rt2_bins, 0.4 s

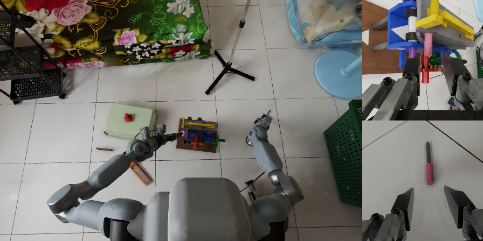R 558 -480 47, 54 -40 -74, -60 -80 -1, 40. L 414 54 245, 42 -68 -60, -7 -68 73, 25. Camera 59 51 1515, 32 0 -95, 0 -100 0

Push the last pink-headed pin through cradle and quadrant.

0 142 117 113 129 128 128 180 128 128 128 128 128 128 193
